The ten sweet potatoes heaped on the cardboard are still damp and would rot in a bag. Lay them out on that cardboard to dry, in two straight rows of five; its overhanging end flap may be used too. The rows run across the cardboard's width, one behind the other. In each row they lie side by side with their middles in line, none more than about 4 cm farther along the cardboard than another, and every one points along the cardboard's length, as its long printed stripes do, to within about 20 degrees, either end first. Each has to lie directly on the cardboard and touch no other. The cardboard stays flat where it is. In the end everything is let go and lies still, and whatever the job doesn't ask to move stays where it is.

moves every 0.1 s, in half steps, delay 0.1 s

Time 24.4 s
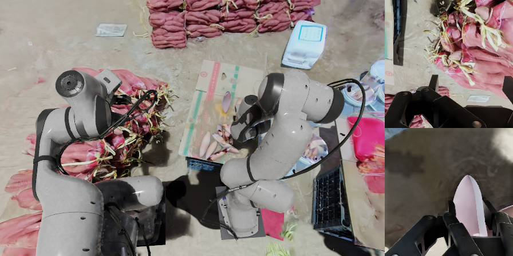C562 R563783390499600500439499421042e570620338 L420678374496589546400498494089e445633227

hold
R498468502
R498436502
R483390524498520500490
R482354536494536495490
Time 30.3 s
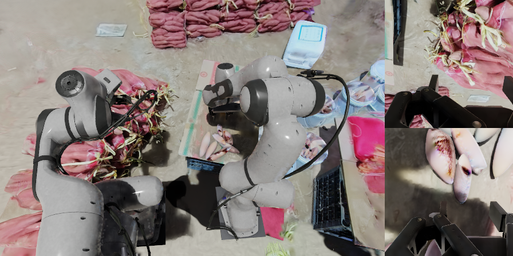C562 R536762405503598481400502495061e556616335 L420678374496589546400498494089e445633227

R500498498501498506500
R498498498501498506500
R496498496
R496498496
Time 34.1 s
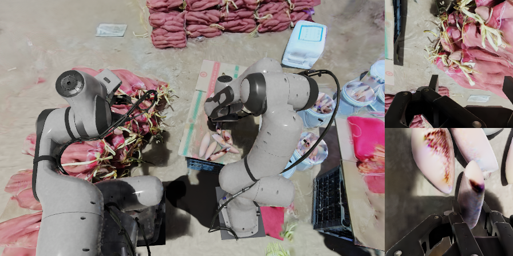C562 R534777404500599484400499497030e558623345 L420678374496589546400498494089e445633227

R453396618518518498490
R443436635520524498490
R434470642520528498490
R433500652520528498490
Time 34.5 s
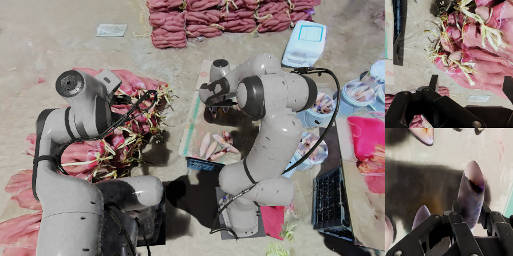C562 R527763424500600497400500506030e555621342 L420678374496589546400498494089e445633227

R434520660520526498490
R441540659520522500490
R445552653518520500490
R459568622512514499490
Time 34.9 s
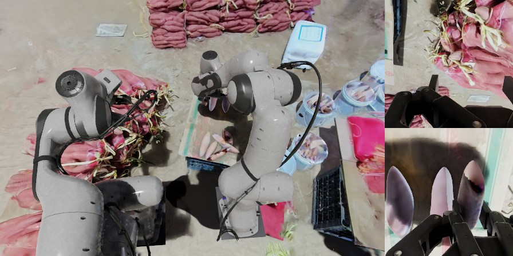C562 R517763445502600508402500518030e550629352 L420678374496589546400498494089e445633227

R469578597508510499490
R483574565504504500490
R493566542
R499548526
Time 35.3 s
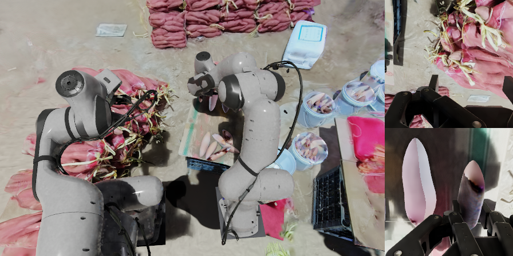C562 R512774457503599512403500523030e545640362 L420678374496589546400498494089e445633227

R502534518
R502522514
R503516510
R503516508
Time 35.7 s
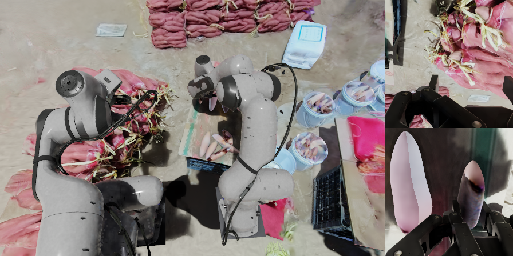C562 R512781459502599512403500523030e545645365 L420678374496589546400498494089e445633227

R503516508
R503516508
R503516508
R503516508
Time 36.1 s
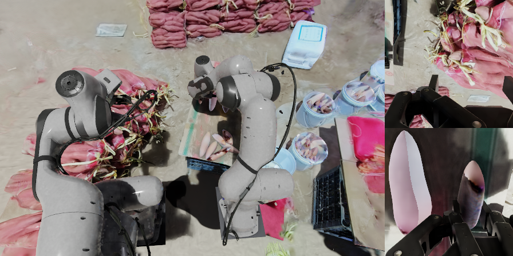C562 R512781459503599512403500523030e544646365 L420678374496589546400498494089e445633227

R503516508
R503516508
R503516508
R503516508
R503516508
R503516508502502500520
R503516508502502500520
R503516508502502502520
R501512506502502502513
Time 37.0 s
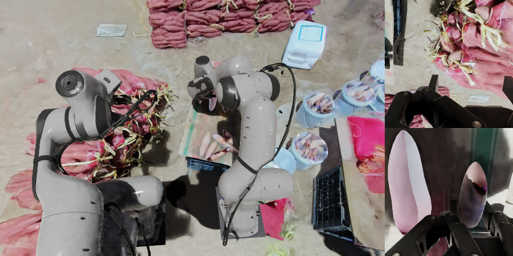C562 R512782459503599512403500523042e544646365 L420678374496589546400498494089e445633227

R503504506
R502496504
R502492502
R500492498
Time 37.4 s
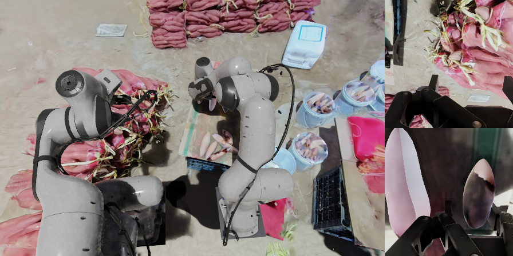C562 R512784460502599513403499524050e544648366 L420678374496589546400498494089e445633227

R500494496
R501496494
R501496494
R501496494
R501468490
R500440486
R515408453496492500500
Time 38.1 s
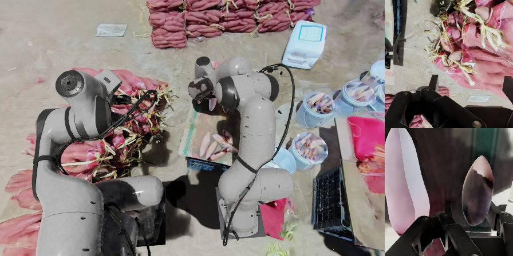C562 R512783461502599514403499524050e544647366 L420678374496589546400498494089e445633227

R531384415492484499500
R556392369484468496500
R574404337480456496500
R586430316476446497507
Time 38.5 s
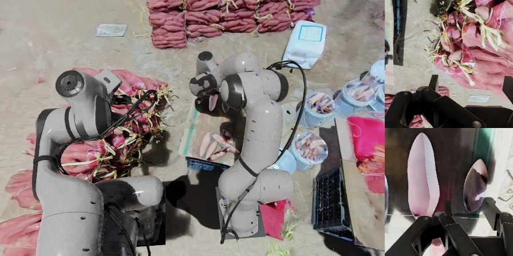C562 R515769455501599513401499516050e548636358 L420678374496589546400498494089e445633227

R590448304474440497507
R592460303476438497507
R590464304476438497500
R582468316480444498505
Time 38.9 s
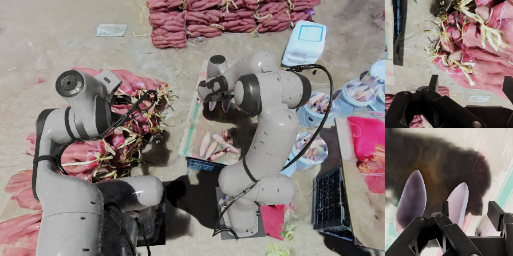C562 R528763431501600503401501488059e555622344 L420678374496589546400498494089e445633227

R577470325482450498500
R566480350488462499500
R556488371492472499500
R538502410496482500500
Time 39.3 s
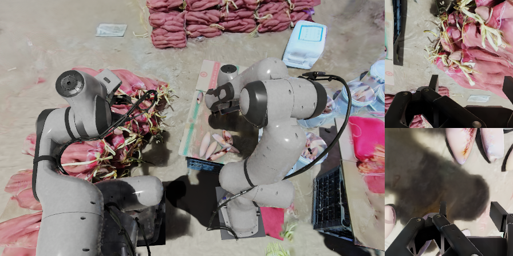C562 R539761409502600495406500466063e555614331 L420678374496589546400498494089e445633227

R522512444500490500500
R509510473502494502500
R503506488502494502500
R504500498502494502500
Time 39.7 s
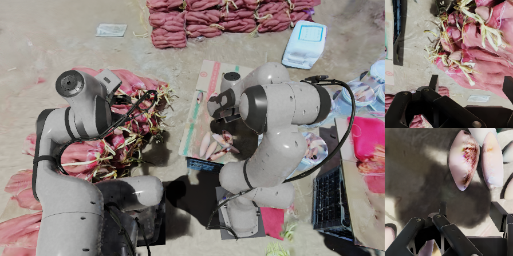C562 R542763400503600493407500462063e555612327 L420678374496589546400498494089e445633227

R504496500502494502500
R504496502
R504496502
R504496500
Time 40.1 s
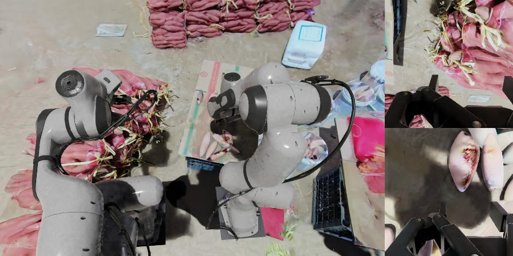C562 R542763399503600493408500461063e555612327 L420678374496589546400498494089e445633227

hold
hold
R498496498
R498496498
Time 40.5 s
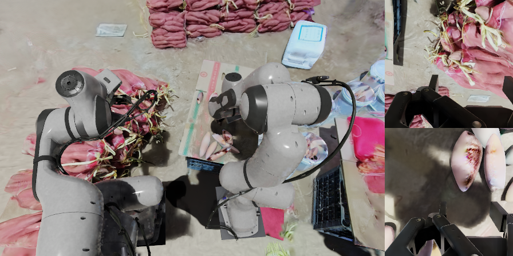C562 R543763400502600493409499460063e555612326 L420678374496589546400498494089e445633227

R498498500
hold
hold
hold
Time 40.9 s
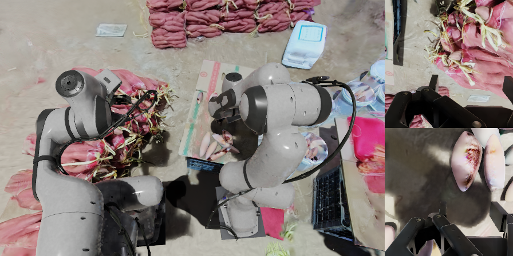C562 R543763400502600494409499460063e555612326 L420678374496589546400498494089e445633227

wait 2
R507524489506502503500
R516546478510504503500
R519574476510504505500
R516598480508504503500
R507602491506504503500
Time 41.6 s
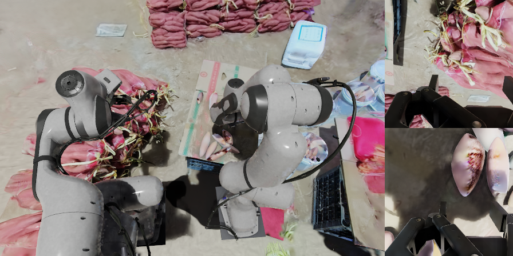C562 R545767397501600499408500460063e556613328 L420678374496589546400498494089e445633227

R496600498
R490582503
R491564507
R495542510
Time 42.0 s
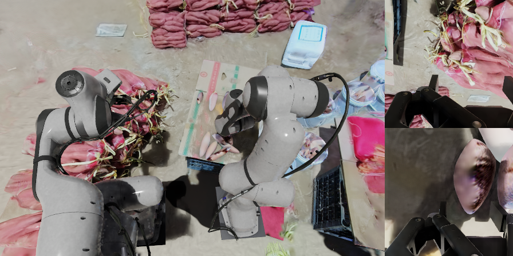C562 R546779395499600501408499461063e559617337 L420678374496589546400498494089e445633227

R499528508
R507520495
R510516483
R513516471
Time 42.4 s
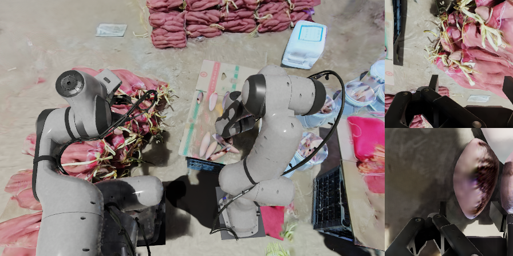C562 R546781394498600501408499461063e559619340 L420678374496589546400498494089e445633227

R514514461
R512510465
R509508473
R504506482498500498460
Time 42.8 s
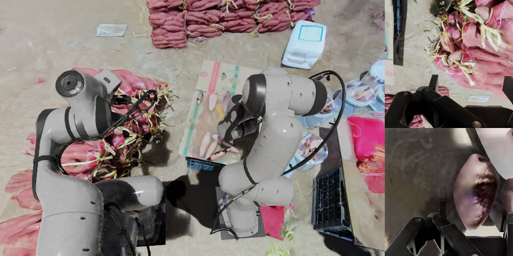C562 R548783390498600501408498462063e560619340 L420678374496589546400498494089e445633227

R503504490498500496460
R503502494498500496460
R502502496498500496460
R502502496498500496460
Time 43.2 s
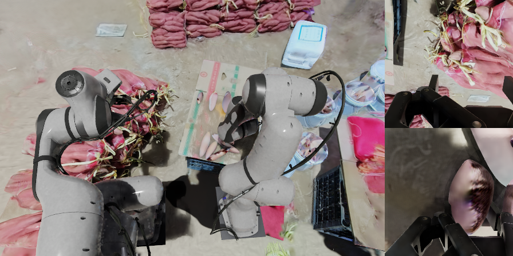C562 R548783389498600500408498461051e560619340 L420678374496589546400498494089e445633227

R502502496498500496460
hold
hold
hold
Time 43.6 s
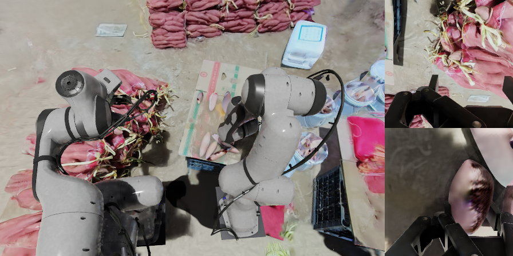C562 R548783389499600500408499461051e559619340 L420678374496589546400498494089e445633227

hold
R502468500
R504436500
R516388524504528500490
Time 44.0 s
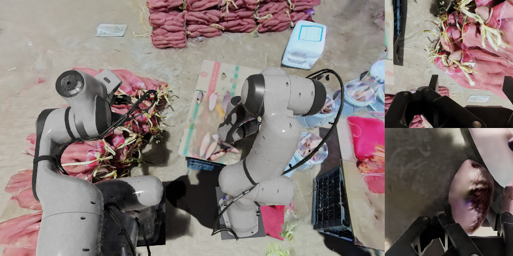C562 R547782388500600500408499462051e559618338 L420678374496589546400498494089e445633227

R534350542510554501490
R561390569514572502490
R577444587516580500490
R565520571512566501490
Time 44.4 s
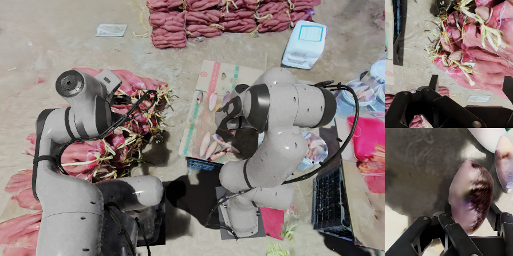C562 R552766397500600505401500488051e557612326 L420678374496589546400498494089e445633227

R542578555506548505490
R516598540503528506490
R497602530501514508490
R489582525501506506490
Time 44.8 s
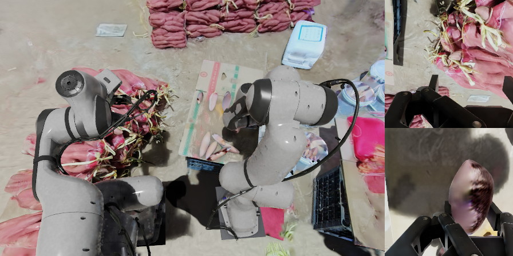C562 R560771402503600508401502512051e560615332 L420678374496589546400498494089e445633227

R491562525504502504490
R493546523
R496536522
R496532520
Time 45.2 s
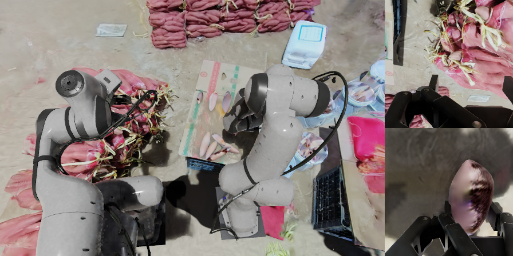C562 R559779403502600508401501514051e561620340 L420678374496589546400498494089e445633227

R496532518
R496526518
R496522516
R496516516
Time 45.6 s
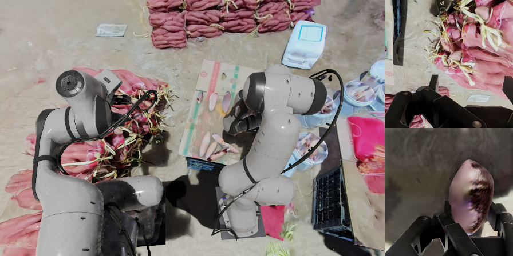C562 R559782404502600508401501514051e561622343 L420678374496589546400498494089e445633227

R496514516
R496512516
R497512514
R497512512
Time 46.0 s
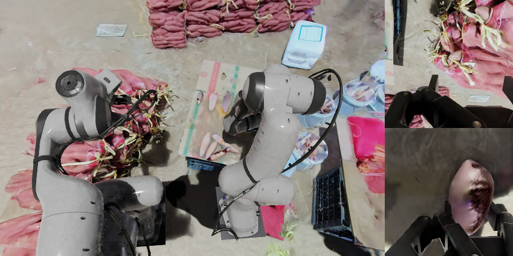C562 R559782404502600508401501514051e561622344 L420678374496589546400498494089e445633227

R499510508
R499508508
R499508508
R499508508502500502520
R499508508502500502520
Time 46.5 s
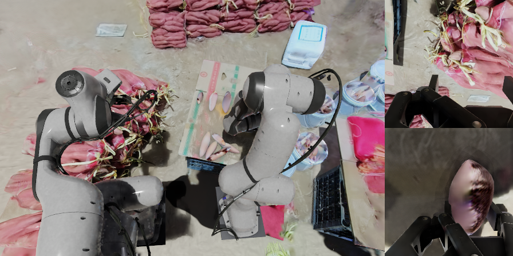C562 R559783405501600509401500514051e561623344 L420678374496589546400498494089e445633227

R499508508502500502520
R500508502500500502512
R500504498
hold
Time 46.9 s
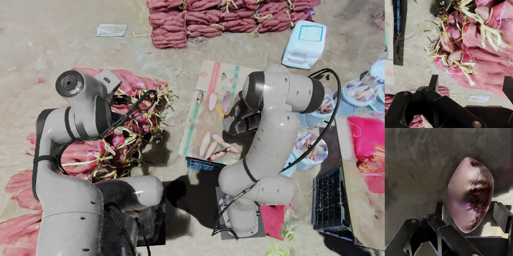C562 R558784406500600510401499514071e561624346 L420678374496589546400498494089e445633227

R502496496
R502494496
R500494498
R498494498
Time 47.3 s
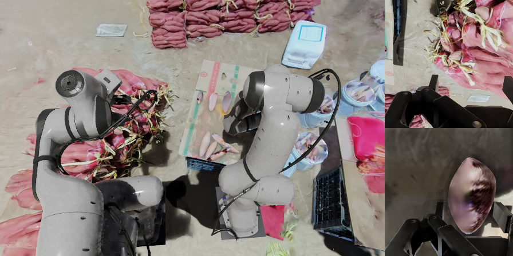C562 R559785406500600509401499515071e562624346 L420678374496589546400498494089e445633227

R498494498
R500494496
R501466494
R501438490
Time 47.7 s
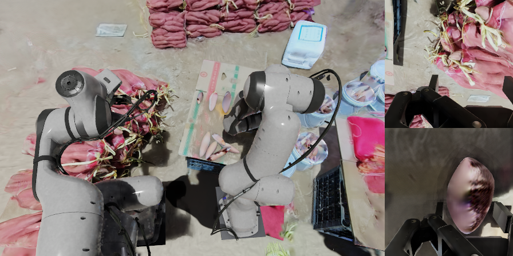C562 R558784406500600510401498515071e562623345 L420678374496589546400498494089e445633227

R483398474492478495500
R469366454485458492500
R442370437477434489495
R426386424473418487495
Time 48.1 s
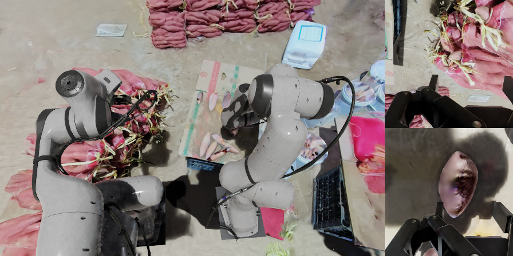C562 R554773406498600507400498501070e562617336 L420678374496589546400498494089e445633227

R409418416471408487493
R399442415471406489500
R406468421475420491495
R411486430479436494500
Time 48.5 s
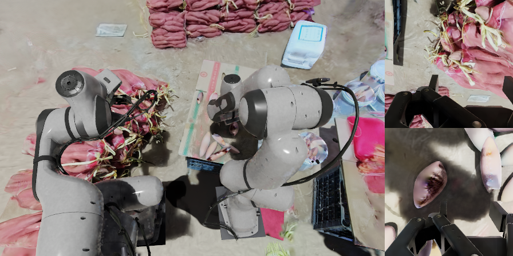C562 R542761398504600496408502461062e554610323 L420678374496589546400498494089e445633227

R441506447486462497500
R468522462490480499500
R490520477494492499500
R497514488
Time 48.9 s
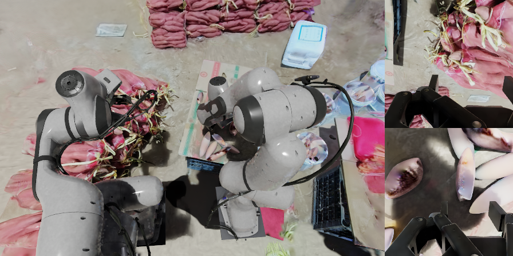C562 R531761389508599490421500439060e549610320 L420678374496589546400498494089e445633227

R496510496
R498506500
R498506500
R498504500
